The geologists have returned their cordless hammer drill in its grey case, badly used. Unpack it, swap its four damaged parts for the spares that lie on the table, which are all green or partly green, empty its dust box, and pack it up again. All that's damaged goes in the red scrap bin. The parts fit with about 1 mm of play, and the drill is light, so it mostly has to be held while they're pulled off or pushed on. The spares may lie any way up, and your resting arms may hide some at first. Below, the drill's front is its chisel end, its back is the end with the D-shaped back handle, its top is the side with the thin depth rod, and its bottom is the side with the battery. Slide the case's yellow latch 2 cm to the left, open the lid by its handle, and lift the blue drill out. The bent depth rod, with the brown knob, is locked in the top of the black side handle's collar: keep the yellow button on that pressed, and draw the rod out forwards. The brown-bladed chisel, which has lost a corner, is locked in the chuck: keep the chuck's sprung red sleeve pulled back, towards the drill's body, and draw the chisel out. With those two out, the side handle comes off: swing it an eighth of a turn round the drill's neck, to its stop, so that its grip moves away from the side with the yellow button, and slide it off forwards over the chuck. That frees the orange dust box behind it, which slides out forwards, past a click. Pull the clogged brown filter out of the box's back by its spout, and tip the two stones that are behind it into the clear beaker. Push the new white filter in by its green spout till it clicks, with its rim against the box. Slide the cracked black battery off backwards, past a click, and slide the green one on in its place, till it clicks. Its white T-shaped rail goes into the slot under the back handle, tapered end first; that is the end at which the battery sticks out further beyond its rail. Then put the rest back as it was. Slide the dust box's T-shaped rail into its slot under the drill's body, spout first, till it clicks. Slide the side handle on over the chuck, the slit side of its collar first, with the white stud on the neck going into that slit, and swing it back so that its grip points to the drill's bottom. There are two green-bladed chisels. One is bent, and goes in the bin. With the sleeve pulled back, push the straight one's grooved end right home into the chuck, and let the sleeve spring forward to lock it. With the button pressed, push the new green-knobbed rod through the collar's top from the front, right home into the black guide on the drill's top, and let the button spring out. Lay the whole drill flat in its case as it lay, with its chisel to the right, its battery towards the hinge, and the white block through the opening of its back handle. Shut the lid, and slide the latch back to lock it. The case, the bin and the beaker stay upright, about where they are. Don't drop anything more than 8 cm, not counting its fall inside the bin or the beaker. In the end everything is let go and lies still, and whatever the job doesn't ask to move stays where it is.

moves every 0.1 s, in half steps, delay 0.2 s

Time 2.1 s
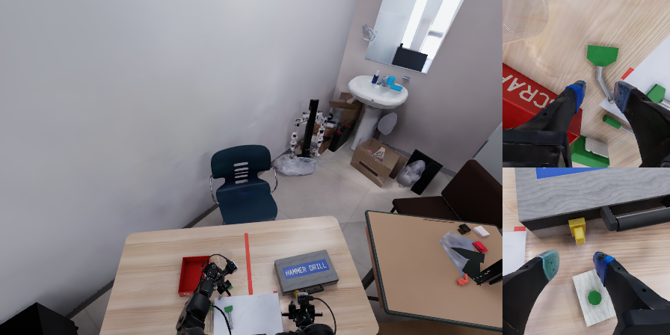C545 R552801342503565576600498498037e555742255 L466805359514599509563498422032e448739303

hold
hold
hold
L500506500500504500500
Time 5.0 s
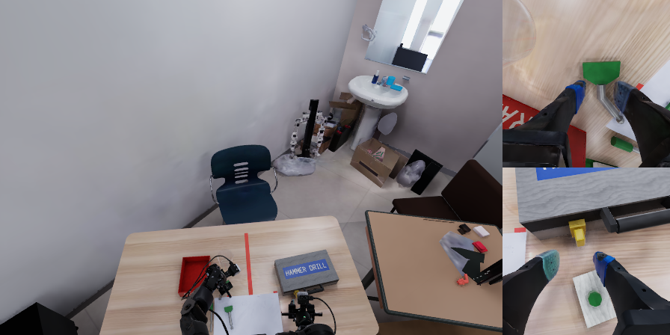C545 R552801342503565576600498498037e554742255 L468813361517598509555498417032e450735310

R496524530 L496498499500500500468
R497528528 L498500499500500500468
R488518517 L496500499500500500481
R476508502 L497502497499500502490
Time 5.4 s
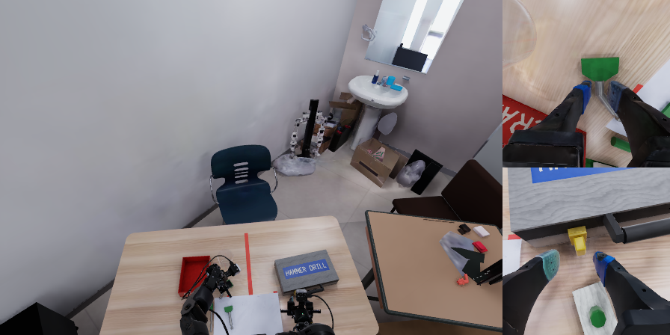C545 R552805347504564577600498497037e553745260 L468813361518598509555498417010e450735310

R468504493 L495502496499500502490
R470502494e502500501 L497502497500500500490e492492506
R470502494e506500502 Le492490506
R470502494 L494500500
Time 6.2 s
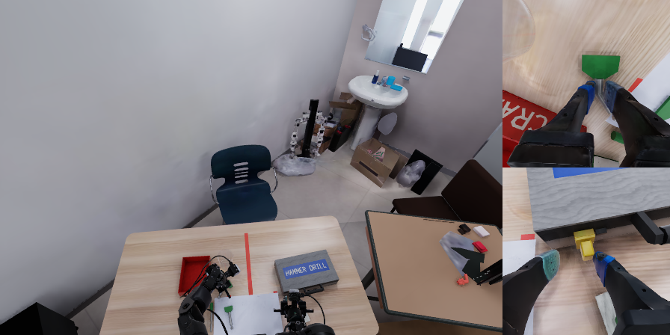C545 R545806347505564577600496497037e553745261 L466810360515599508555498416010e446733309

R517468468501496498500e533478465 L461394529518504510490
R513454456500494494500e537470453 L444400540525506515490
R515448467502478475500 L420426549529504520490e449452495
R524446485505464461500 L403450554533504526490e458456494
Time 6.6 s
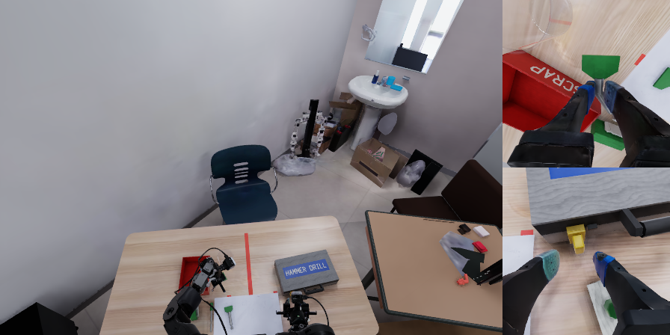C545 R548801342504563577600495499037e558742257 L458791365507598518554512416010e436729306

R539442498509456450492 L409488545530504525490
R539440498508452446492 L426516536523502519490
R539446498506450445500 L449556520513502511490
R537450498506450445500 L460580512509500510490
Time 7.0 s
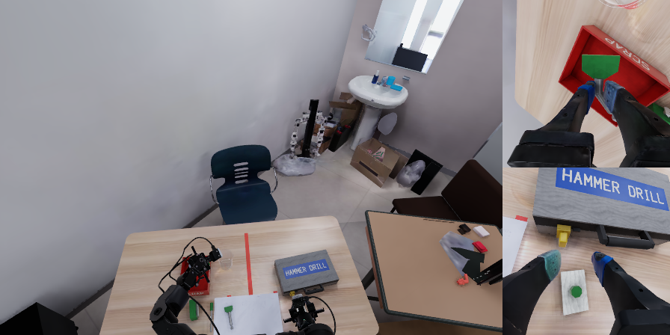C545 R553792340502560580592468521032e568736254 L440783376492591540548539421010e430724305

R540468499507452443500 L485592499
R539484498506452445500 L498588495
R539504497506450445500 L501566496
R544518494505452442500 L499552496
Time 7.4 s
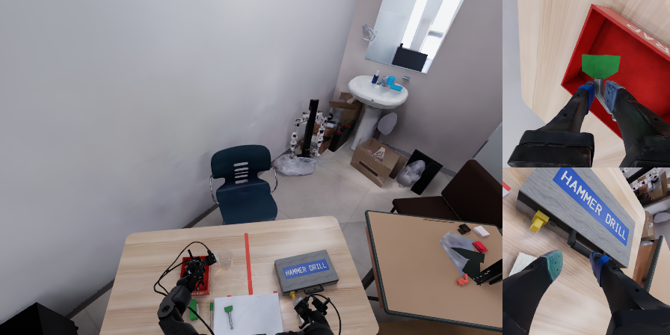C545 R560783340495555583556433548030e582725257 L434799379487588546544547423010e435728307

R546526495505454442500 L498528499
R542526495504454444500 L500510500
R535526503502464456500
R527524513503472467500 L503498503
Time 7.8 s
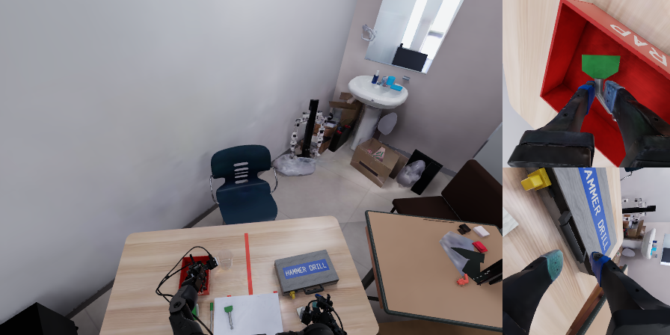C545 R567786340488555583507417556030e588721262 L433806378486588545545546423010e441730310

R512524525502484482500 L503498503
R504522531501496492500 L503498503
R497512520 L503498503e501506496
R497508503 Le502506494
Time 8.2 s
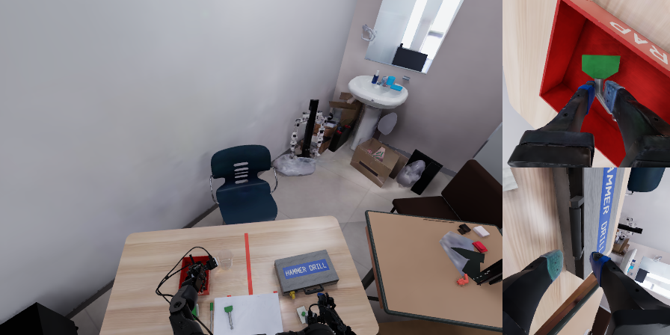C545 R570790344486555582488417554030e588722266 L433806378486588544545546423010e441730310

R501504498
L503502497
hold
hold
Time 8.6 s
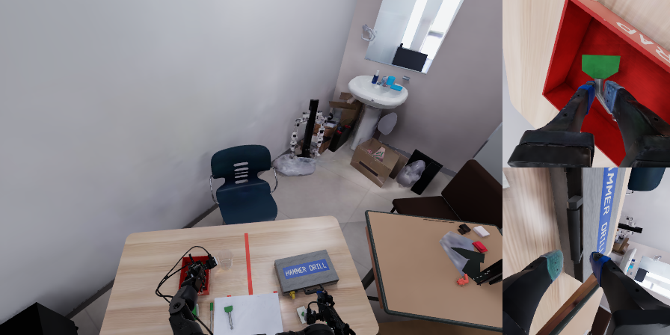C545 R570791345487555582488417554030e588724267 L433805378486588546545547424010e441731309

hold
hold
hold
hold
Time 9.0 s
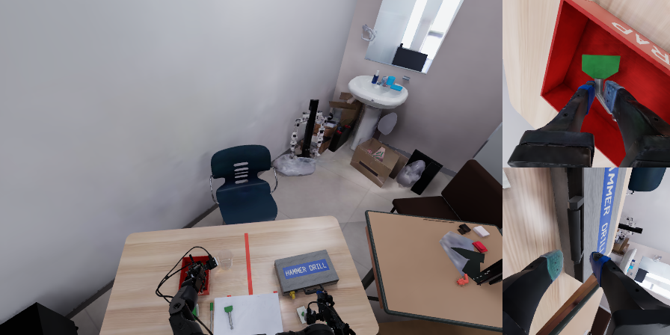C545 R570791345486556582488417554030e588724267 L433805378486588545545546424010e441731309

hold
R496508507501496503500 L500500500500500500520
R489516513501494504500 L500500500500500500520
R492518518 L500500500500500500516
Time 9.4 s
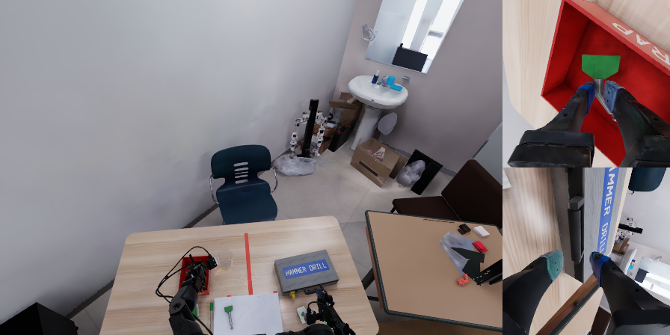C545 R570792345485555582488417554030e587725267 L433805378486588545545546424013e441731309

R493518521 L500498500
R495518521
R495518521 L501498498
R498514518 L498478495
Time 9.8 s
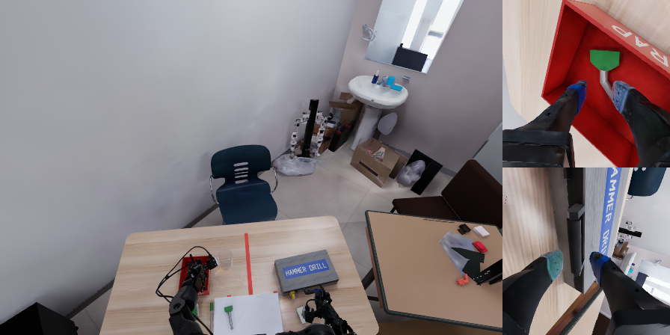C545 R568795349483555582488416553030e585728269 L434805378487588546544546423028e441731309

R499512516 L498458493
R499508508500498500495 L502436488499492497500
R499504502500498500495 L507426479496486494500
R501500498500500500494 L509434461487468489529
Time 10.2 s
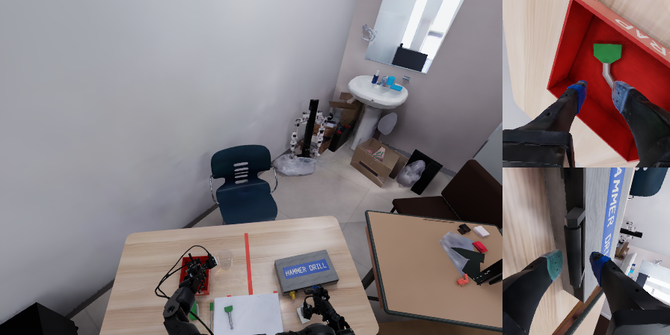C545 R568798352483555582488416554028e583731272 L433799376485589543547545424028e436729306

R500500500500500500494 L506446445479452487529
R500500500500500500494 L507458437475442485517
L500460437475438485500
L499476436474438485500
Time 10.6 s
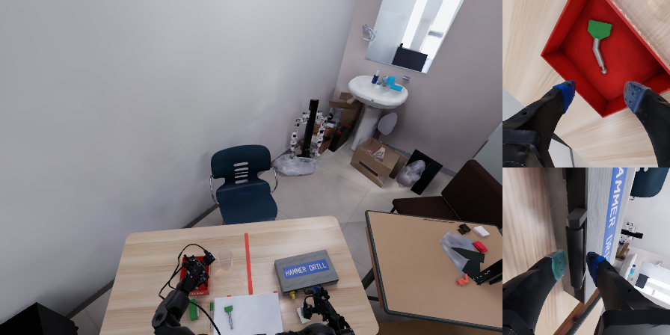C545 R568798352483555582488417554020e583732272 L434788366482595525572530437056e431728302

L497490434474438485500
R499480504 L498514432472436484500
R498462506 L499530430472436484500
R497440514 L497544429471436486500
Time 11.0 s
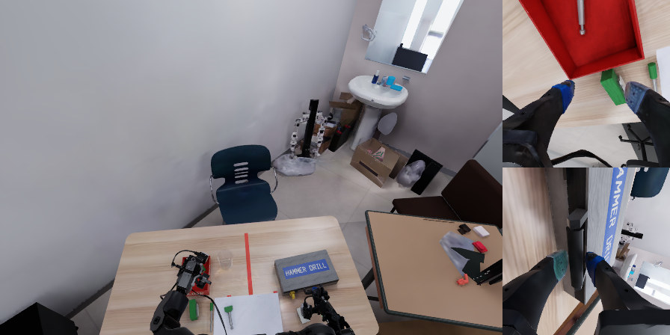C545 R567798352483556581487417554019e584730272 L434785353488599500595512471056e430728301

R496426524 L503548429470436483500e498502493
R492418535 L503552442475450487500e499500497
R491416544 L492554455482464496500
R490416549 L494548475492480499500
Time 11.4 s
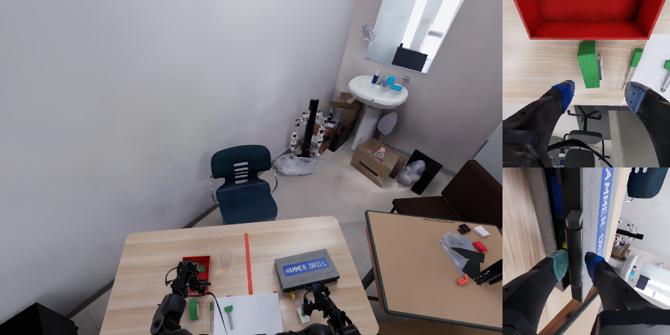C545 R567787355483557580487418556019e588725272 L435795340504598478599498511056e431730299

R488420555 L503544484496492499500
R486424565 L503526497
R485430569 L501510498
R484438573 Le494488506
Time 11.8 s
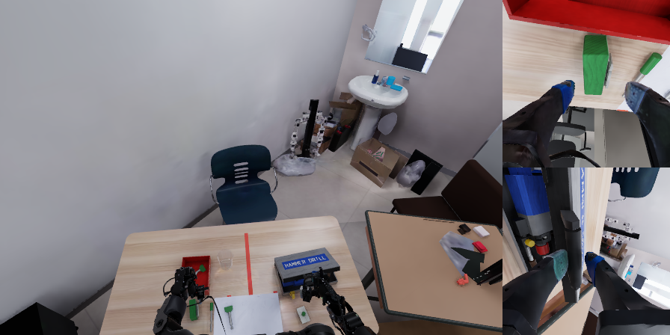C545 R565773364483557580487418556019e590722277 L434802337506597476598499520056e432731299

R485446575503500499500 Le491486508
R484456579502502501495 L492498499
R485464581502502501495 L492496504
R482472585502500501494
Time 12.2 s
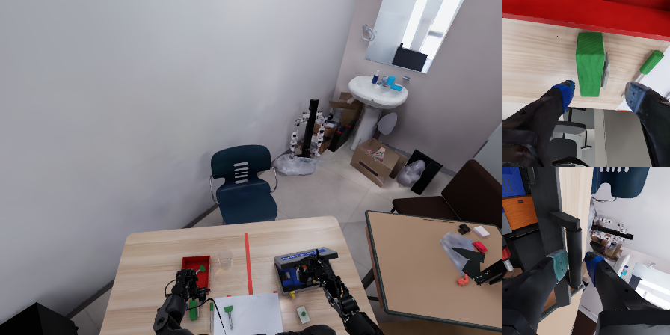C545 R562763378483557580487418556017e587725286 L435803335506597475598499519056e432731300

R482478585502500501495
R481488587501500503495
R481496587501500503495
R484504579501500503507 Le494488506
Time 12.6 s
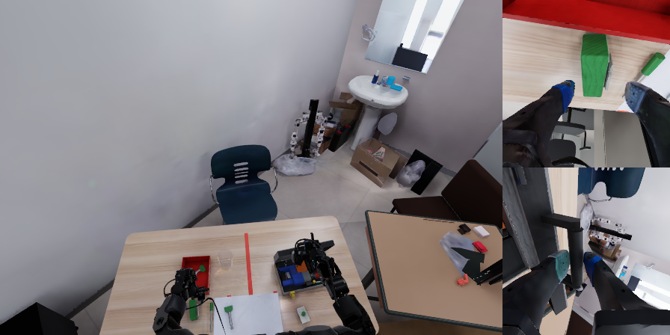C545 R559760393484557581487418556016e581728298 L434803336506597475598499520056e432730300

R484510571 Le494488506
R488510555 L496500501
R490510543e471480543
R494506523 L504502499
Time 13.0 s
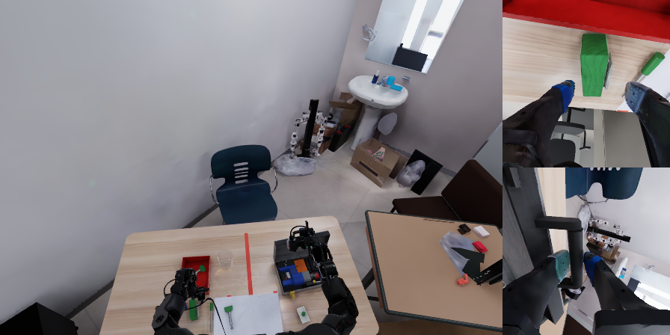C545 R556761407483557581488418555016e573728311 L434803336506597475598499520056e431729301

R499500508
hold
hold
hold
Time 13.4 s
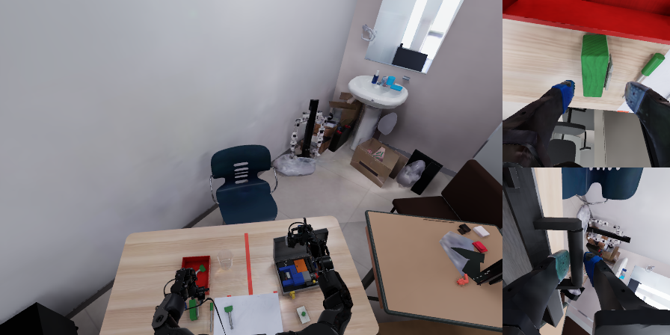C545 R555762411483557581487418555016e570726316 L434803336506597475598499519056e431729301

hold
hold
R499498502500500500516 L499508491
R497498501500500500516 L499516483
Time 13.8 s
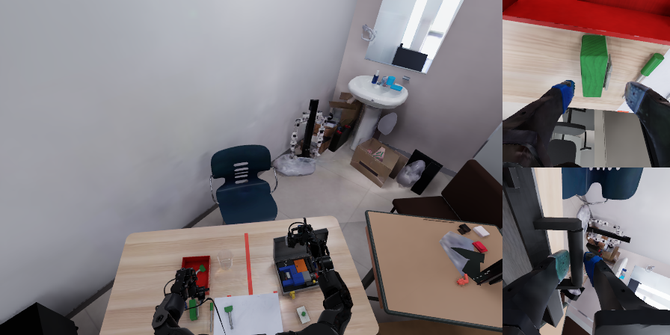C545 R555762411483557581487418555016e570726316 L434803336506597475598499519056e431729300

R500498500500500500510 L500526481
L500534481
R502496488 L499532489
R505490480 L503528491
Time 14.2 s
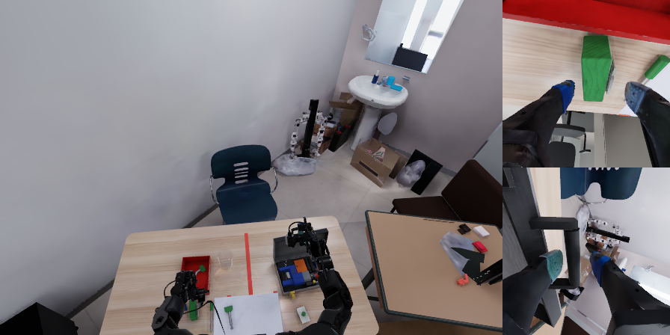C545 R555762411483556581487417555030e570726316 L434806335506597477598499520056e431730300

R508486477 L503518492497502497465
R510482478 L502508494499502497465
R507474468 L501502496498500499477
R510466459 L501502498500500500487
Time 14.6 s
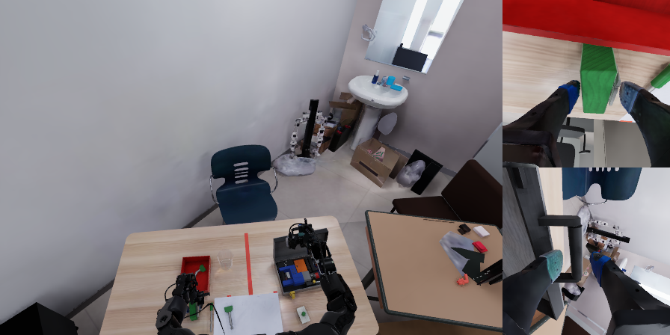C545 R555760407483556581488417555030e574726312 L434810334507597476598498520036e433731301

R516472436e557484445 L501502498500500500487
R516484415e564476429 L501500498500500500487
R514512416494512506500
R501528429487524519500
